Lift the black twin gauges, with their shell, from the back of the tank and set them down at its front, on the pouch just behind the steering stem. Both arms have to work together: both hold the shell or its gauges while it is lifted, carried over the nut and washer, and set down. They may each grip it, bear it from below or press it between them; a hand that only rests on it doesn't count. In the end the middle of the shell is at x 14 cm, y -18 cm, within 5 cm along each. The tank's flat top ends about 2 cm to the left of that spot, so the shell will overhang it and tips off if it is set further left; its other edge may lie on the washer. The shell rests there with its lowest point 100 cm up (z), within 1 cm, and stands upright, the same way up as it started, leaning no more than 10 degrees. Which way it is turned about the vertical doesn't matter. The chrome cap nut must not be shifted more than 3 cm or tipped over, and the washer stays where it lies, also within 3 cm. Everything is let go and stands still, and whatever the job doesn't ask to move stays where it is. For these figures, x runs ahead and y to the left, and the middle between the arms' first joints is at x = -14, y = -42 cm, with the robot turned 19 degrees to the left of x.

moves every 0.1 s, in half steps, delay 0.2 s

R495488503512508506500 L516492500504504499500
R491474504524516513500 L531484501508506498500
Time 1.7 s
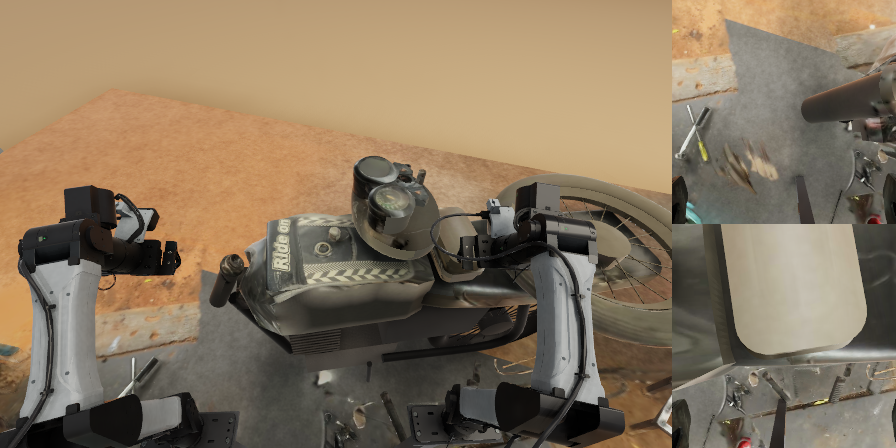C549 R582647351501590544600497503098 L406643345498588548600499505098

R486464503533522519500 L551474501514510497500
R479460497534522525500 L561464498518510496500
R476462495533522529500 L573458498523510495500
R476468495530520534500 L578456499523508495500
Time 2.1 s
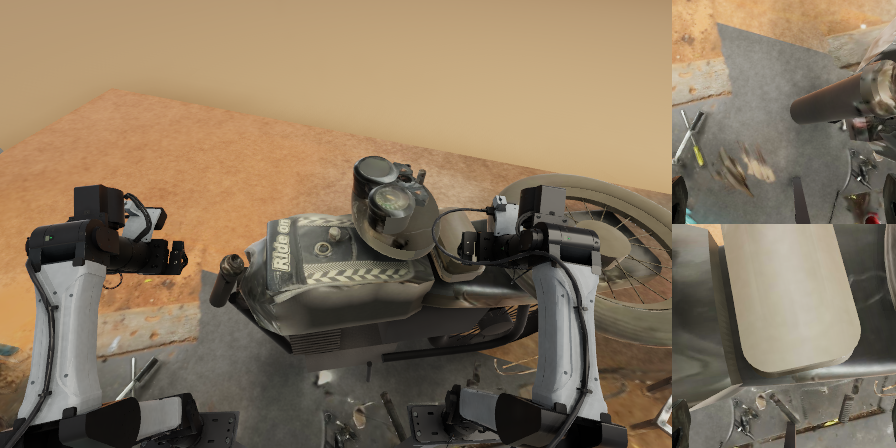C549 R581641353501582557600502495098 L412641346503586550600497500098

R481482496520514526500 L554468496517504494500
R481484496518512527500 L552474496515502494500
R483482498518512527500 L562472500518502496500
R485482497518512527500 L563472498516504496500
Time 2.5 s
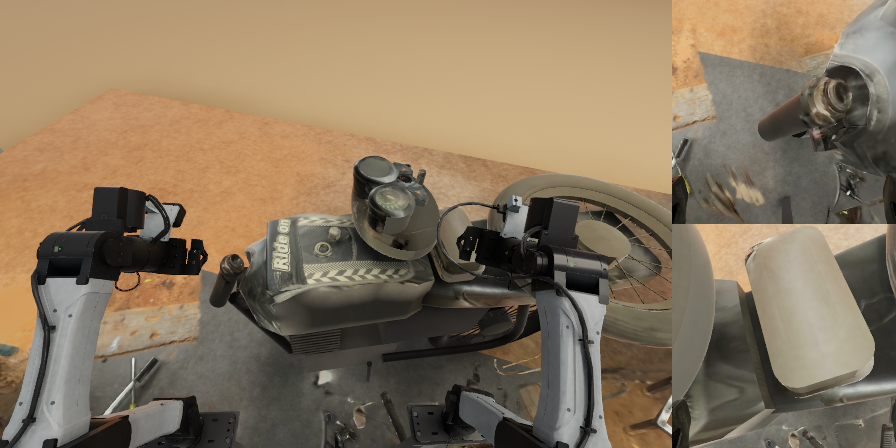C549 R578636353497572569598516488098 L424637346509581558600495493098

R485480495518510527500 L561472496516502496500
R485482495519510529500 L565470497518500496500
R485484495519510529500 L569468498519502496500
R484486493519510529500 L569468498519500494500
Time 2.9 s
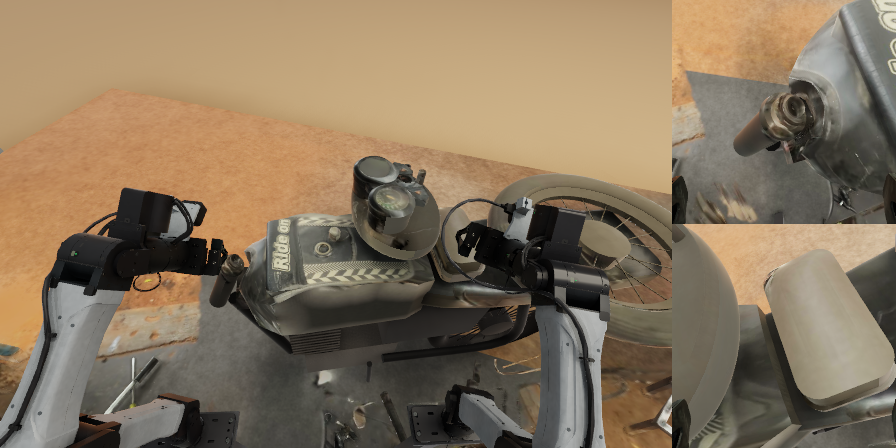C549 R576632354493563577595528486098 L437634346514577562599494485098

R484486493517508529500 L569470498519500494500
R484488493515506529500 L572470500519500494500
R487492495512504524500 L546478504516496496500
R488496494510504524500 L547482508514496497500
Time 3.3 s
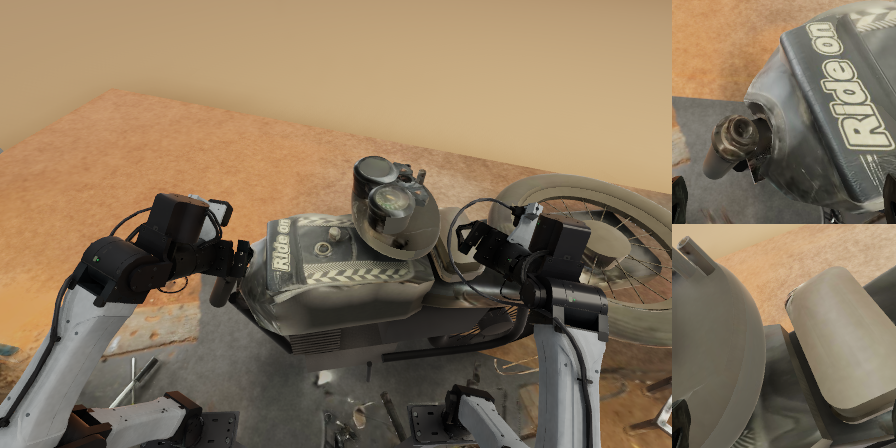C549 R574628353489553584590541485098 L451630345521571568597492478098

R488494494512504526500 L560480509516498496500
R487492495515504527500 L576480507518502496500
R488496494509502522500 L555482506514500497500
R488498494508502525500 L553480506514500497500
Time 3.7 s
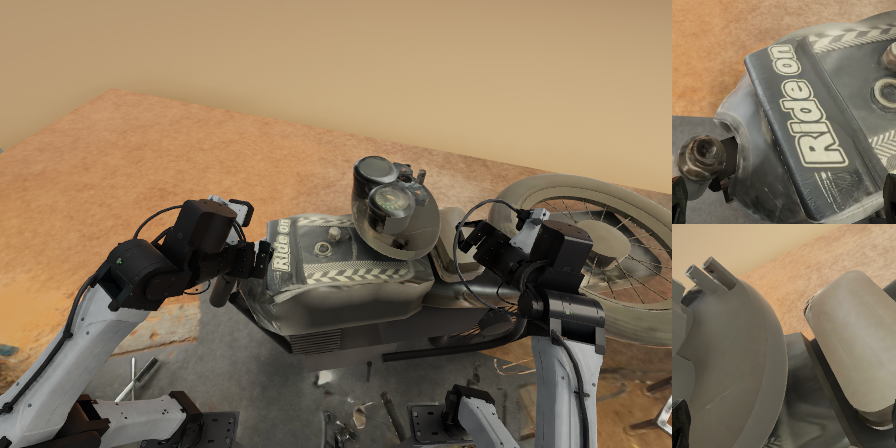C549 R572626353485544588584554487098 L464629345525566571596492474098

R487498495510502526500 L563476506517502494500
R485498495513502530500 L579472504519504494500
R488502494508500525500 L554476504515500494500
R487504495506498527500 L555476506515500494500
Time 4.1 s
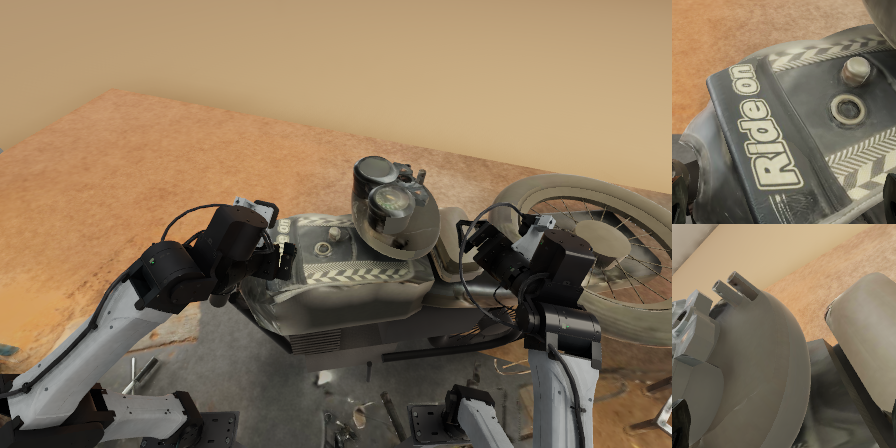C549 R570624352482535592577564491098 L476629345529561574595493469098

R485506495509498529500 L563468506519502492500
R484506493510498533500 L577470503521506493500
R482510492508496535500 L579472504521508493500
R480514494507494539500 L579474504521508495500
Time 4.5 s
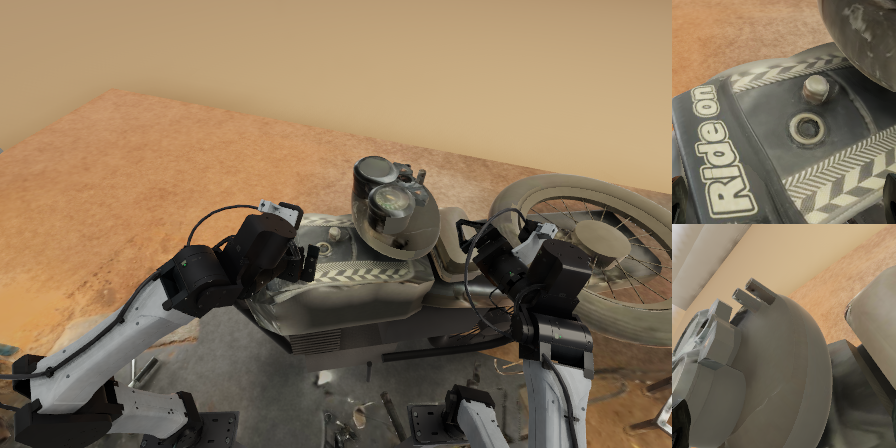C549 R569623352477528593569572495098 L486628346533555577594492466098

R483516496504494536500 L566478503520506497500
R482524494501494541500 L570482500520508499500
R480528494502492545500 L574480501522510497500
R484524493500492535500 L553486500516508500500
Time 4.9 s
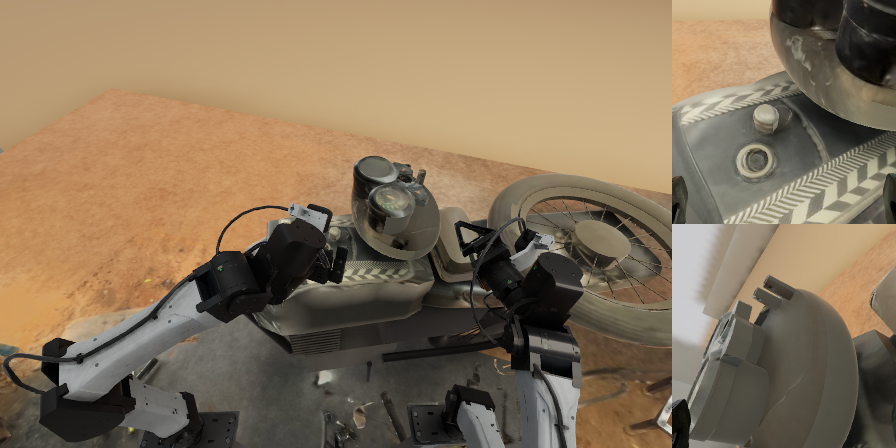C549 R566624351471519594556583501098 L499626346539547579591491460098

R484532493496490538500 L549496501517508504500
R483536496497490542500 L556496502519510502500
R484534493497490533500 L543502498515508505500
R484540493494490534500 L537516500512508509500
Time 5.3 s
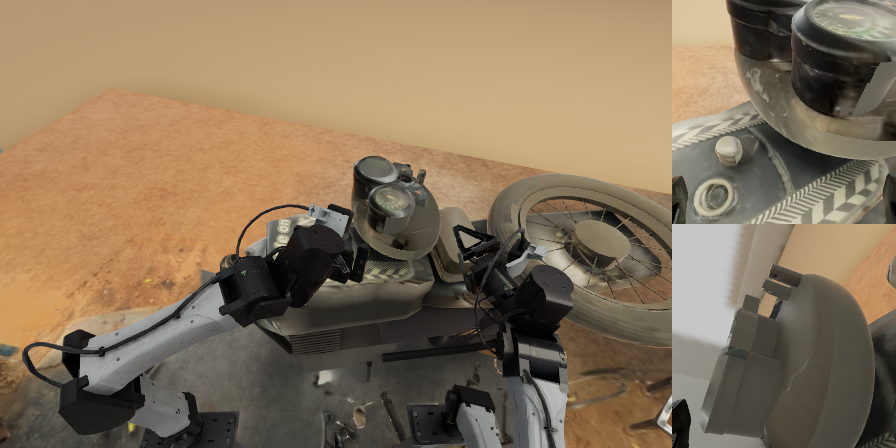C549 R564628351464511593539592505098 L509623347545536581589490455098

R484538493494488534500 L535510500512508506500
R487540495493490532500 L534508498512508506500
R488538494492490528500 L528510496510506506500
R490532494493492522500 L523512495510506506500
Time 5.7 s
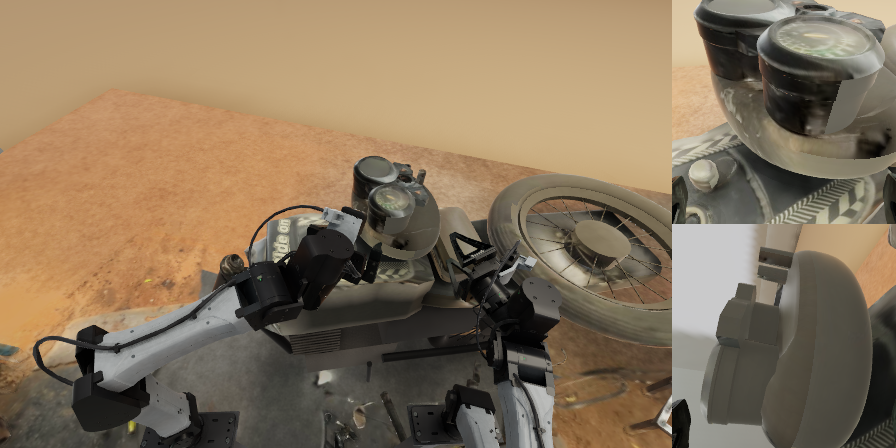C549 R562634351458506591523597504098 L514624347548532582587492451098

R490528494494494518500 L518510496507506505500
R493524495495494515500 L514508497506504507500
R493520495497494513500 L514506497505504505500
R493522495497494513500 L516504496507504503500
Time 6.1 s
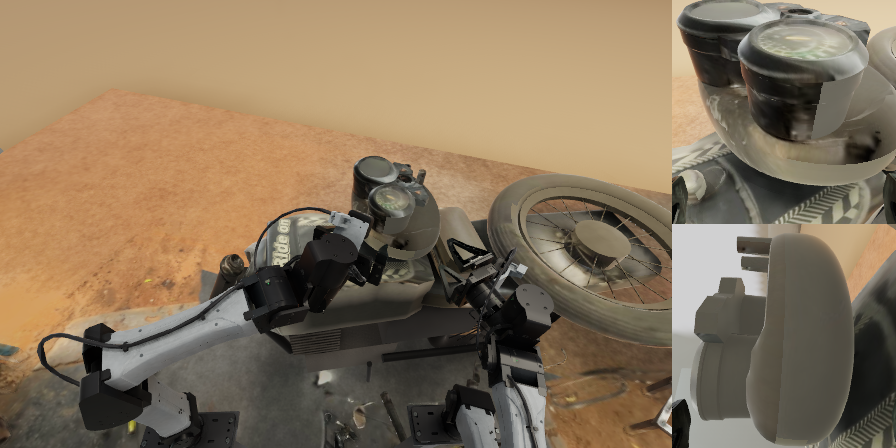C549 R560638350454505589512599501098 L517625347550529582586494450098

R495522495497496513500 L518506496507506503500
R497518495498496511500 L515510494505504505500
R497512497499498506500 L513508493503504505500
R499506496 L511506493501504506500
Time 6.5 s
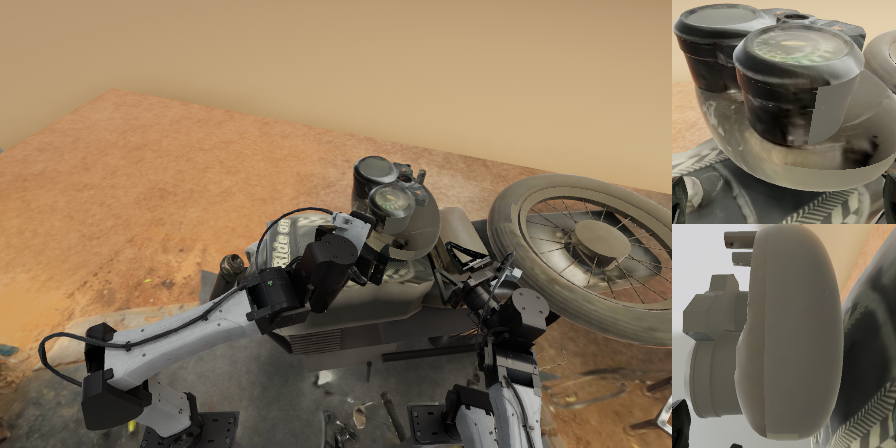C549 R560641350452504588507600500098 L518625348551527582586495449098

R500504498 L511506495501504504500
R500504498 L509506496
R500504498 L509504496
R500504498 L509504494
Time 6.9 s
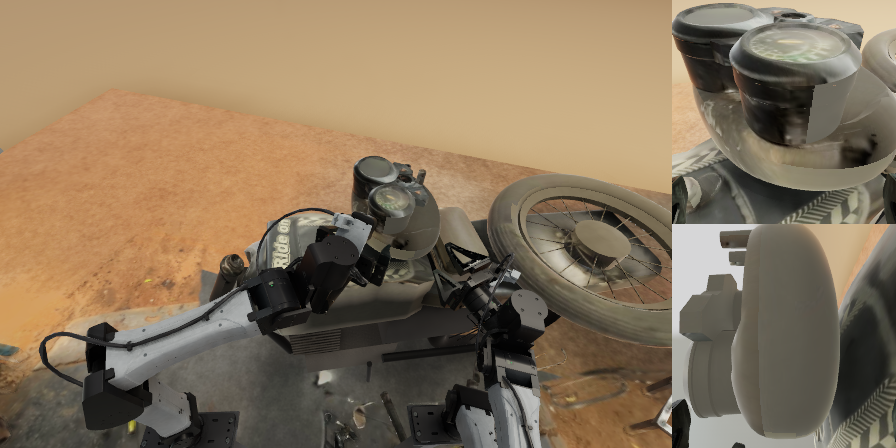C549 R560641350452503588505600499098 L518625348551527582586495449098

L507502496
L503500497
hold
hold
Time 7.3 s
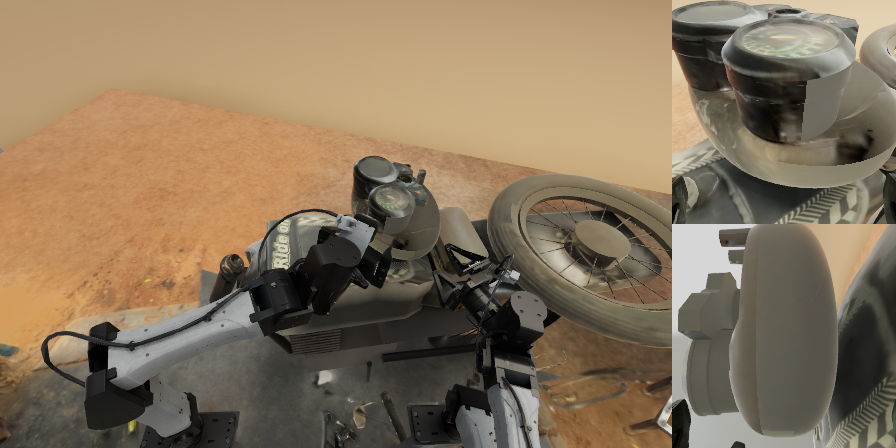C549 R559641350452503588505600500098 L519626347551528581585497448098

hold
R498500500 L512504518
R496502501 L525510535
R495502503 L537516553
R493502506 L538508565502502500500
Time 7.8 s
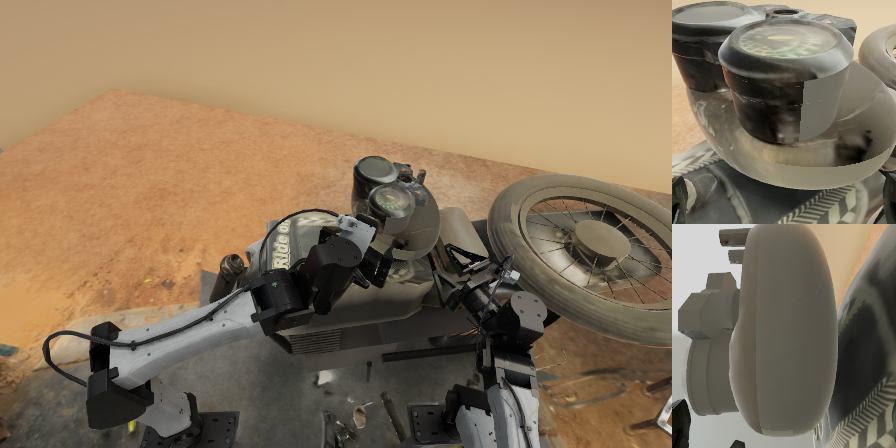C549 R559641350452503588505600500098 L521628348552528581585497447098

R492502508 L531492573
R493502514 L529486571503500495500
R494504518 L527482564503500493500
R495508522 L524488558
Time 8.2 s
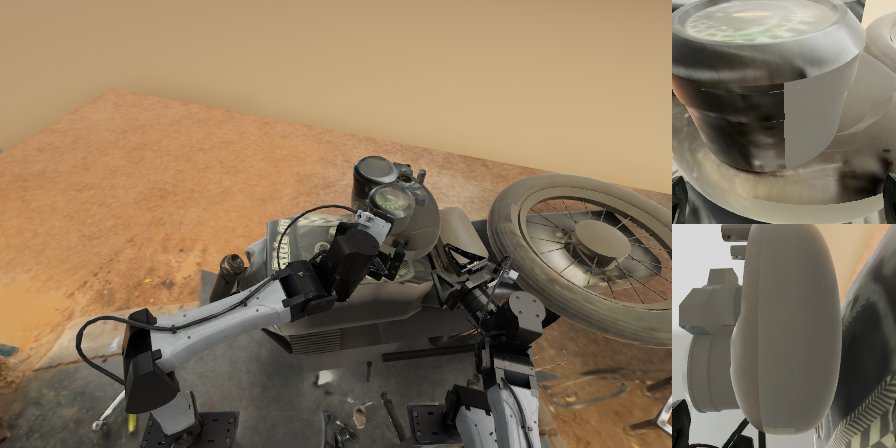C549 R558641350451502587506600501098 L529632357552530580584498446098

R495506522 L518490551
R495504522 L513492546
R493504522 L509494541
R493502522 L512496534
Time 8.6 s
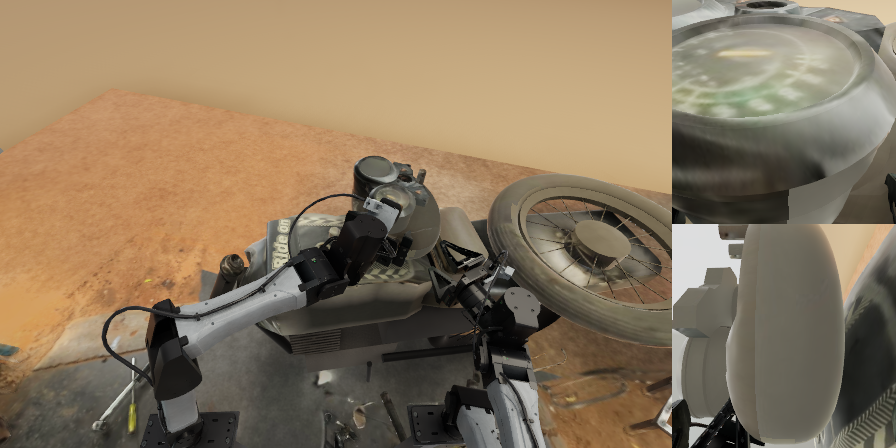C549 R557642353451502587506600501098 L533632365552528581585497447098

R491500525 L510496526
R491498525 L509498522
R491496525 L506498517
R493494522 L505500513
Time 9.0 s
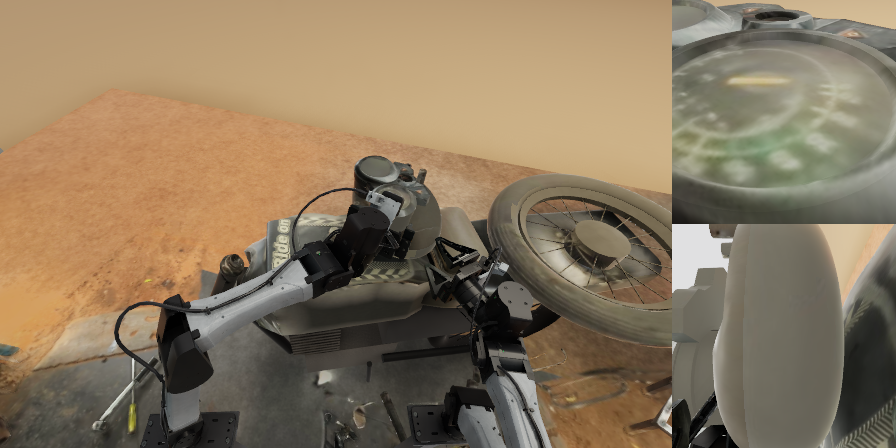C549 R555643356451503587505600500098 L534632368552527581585497447098

R494490520 L503500512
R494488518 L502500510
R492486518 L502500510
R492484518 L502500510
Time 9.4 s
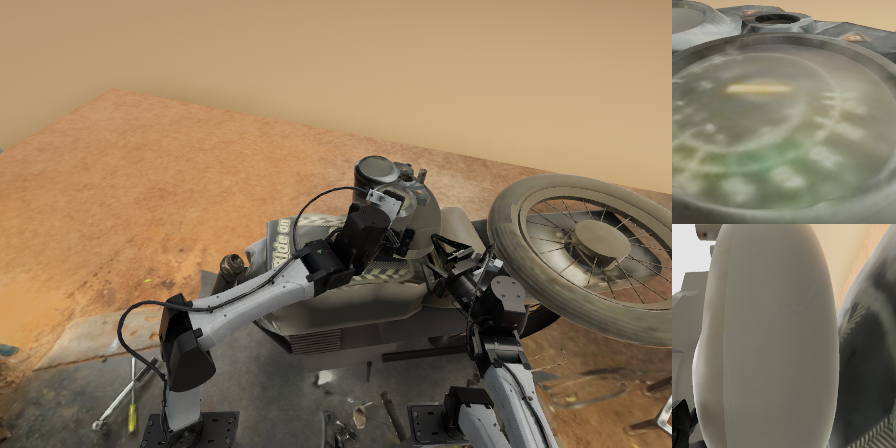C549 R554644359451504587505600498098 L534632368552527581585497447098

R495482513 L502500508
R498478509 L499500506
R497474505
R497474505
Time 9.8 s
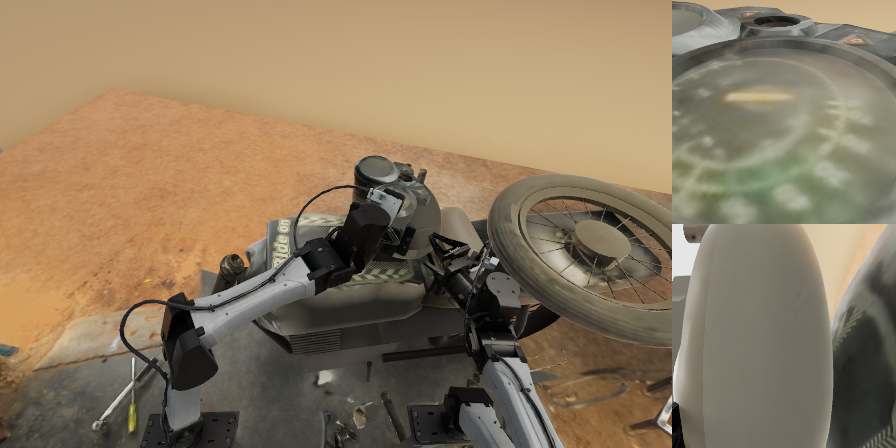C549 R554645360452505587505600497098 L535632369553528580584497446098

R497474505
R497474505
R497478503
R498486502
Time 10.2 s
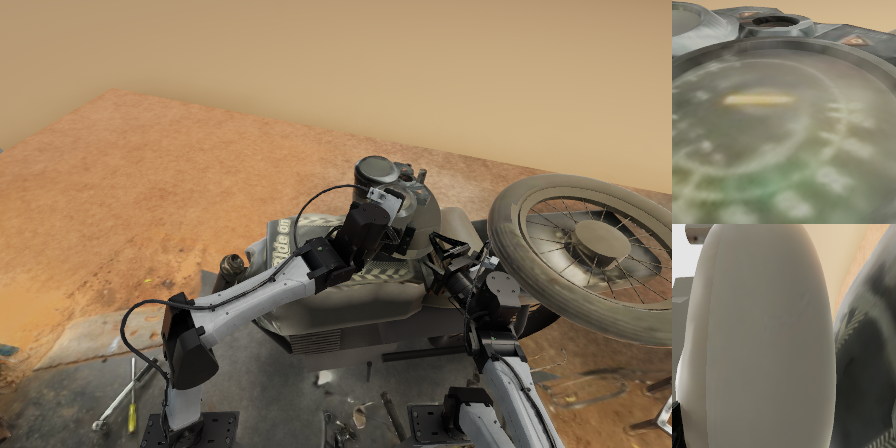C549 R554644361452504588505600498098 L535632370553528580584497446098

R500494500
R500496500
hold
hold
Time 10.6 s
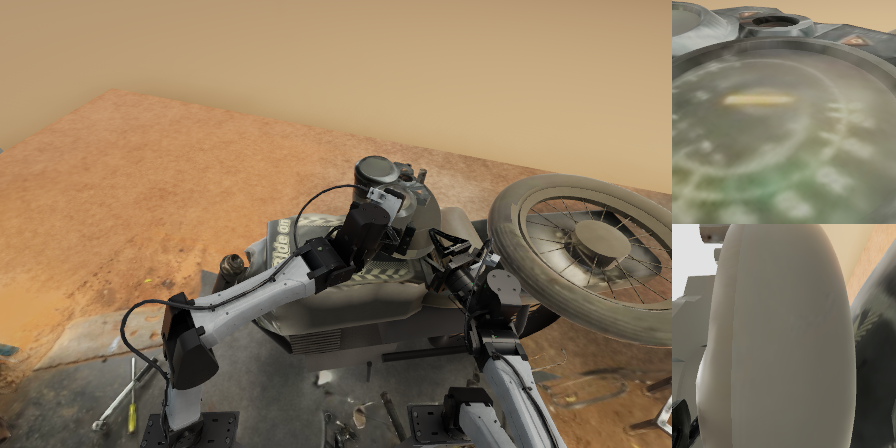C549 R554642361452503588505600499098 L535632370553528580584497446098

hold
hold
R500502500498500500464 L498500500500498500477
R500502500498500500464 L498500500500498500477
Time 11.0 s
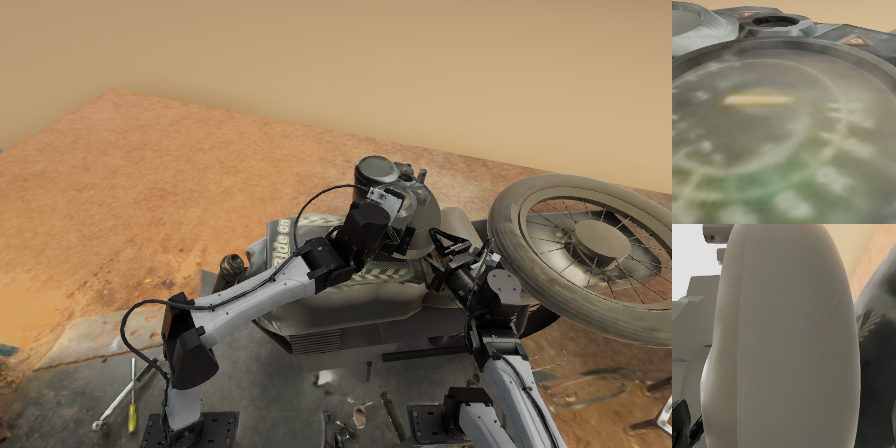C549 R553643361452504588505600498090 L535632370553528580584496446096

R500494500502500500482 L502500498500500500482
R500494500502500500483 L503500497500500500482
R500494500502500500483 L503500497500500500482
R500494500 L503500497
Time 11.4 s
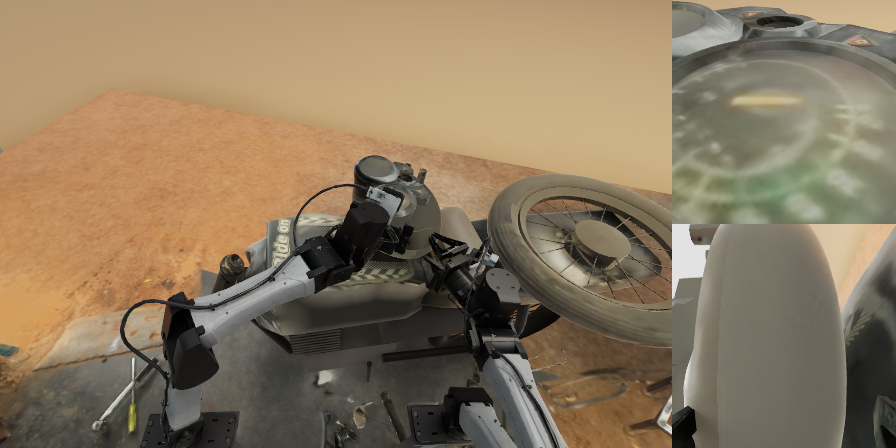C549 R553643361452505588505600497081 L534632370553528580584496446094

R500494500
R500492500
R500490500 L500498500
R500476498 L500482500
R500462498 L498468500
R493440497 L494446499
R488422494506498501490 L489428496
R484414491510498500490 L482418492508500500490
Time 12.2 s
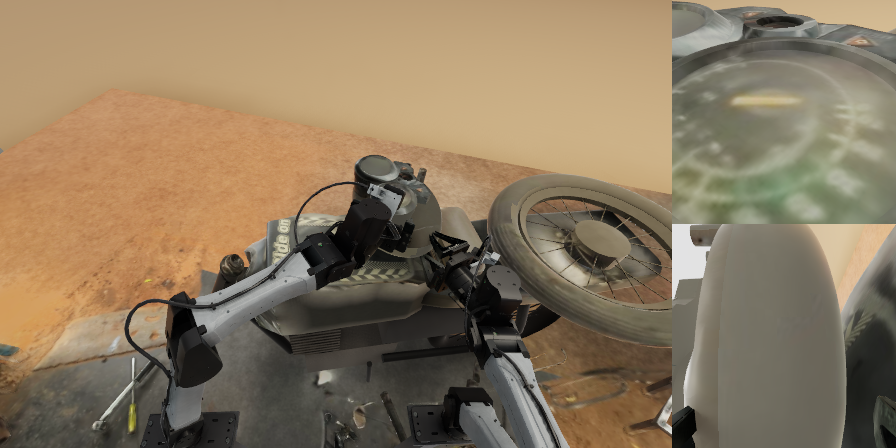C549 R554642362453508588505600493081 L534630371552531580585495447094

R479406488514498499490 L476410487514502499490
R483414488518498500490 L482416486518504498490
R491420488522500499490 L489420486520504497490
R495424487523498501490 L492424483520504499490
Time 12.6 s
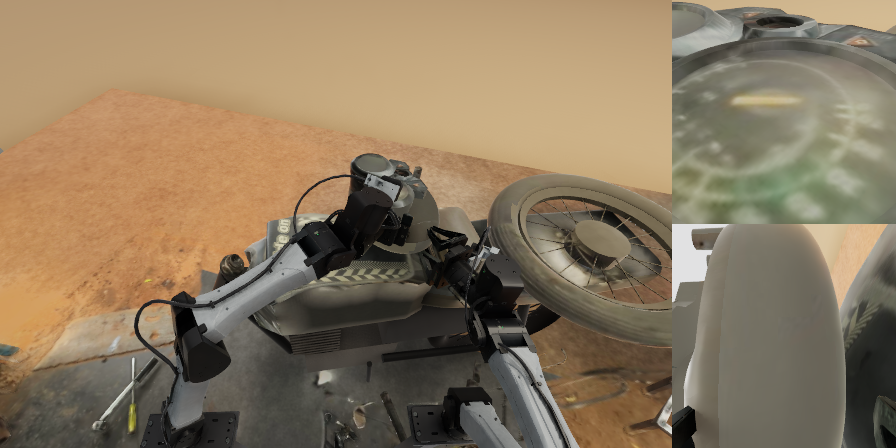C549 R551639362453514587506599487081 L532628371550536579586492449094

R495424487523498501490 L492424483522504499490
R494424485525496500490 L494424483522506497490
R494424485525496500490 L492424483522506497490
R494428485523496501490 L492430483520504499490
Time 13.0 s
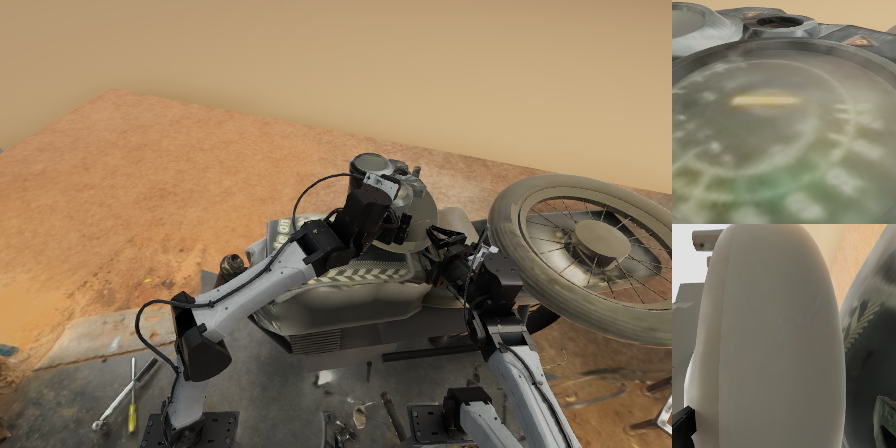C549 R552638363454513588506599488081 L532627372550535579585493449094

R493440485519496502490 L490440484516504500490
R491454486513494503490 L488456484513502501490
R491470488509494504490 L491472488507502503490
R494484491505496503490 L494488493
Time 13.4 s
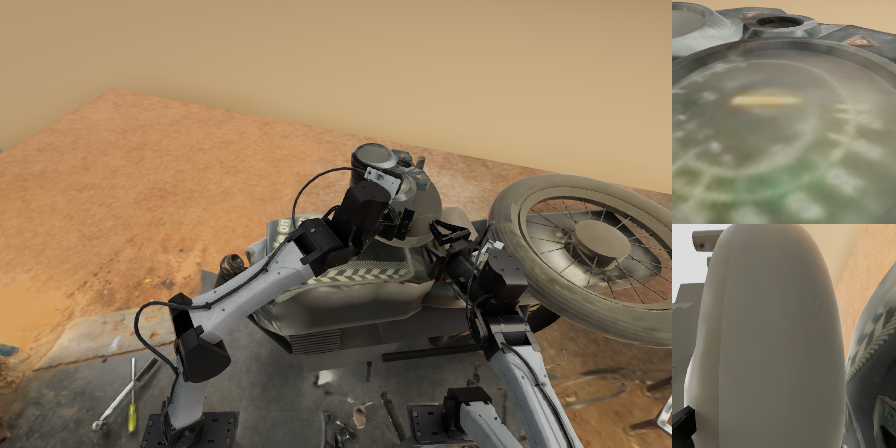C549 R551632362455508589507600495081 L532620370551529581585495448094

R497496495
R497502497 L498508502
L498508502
L498508502
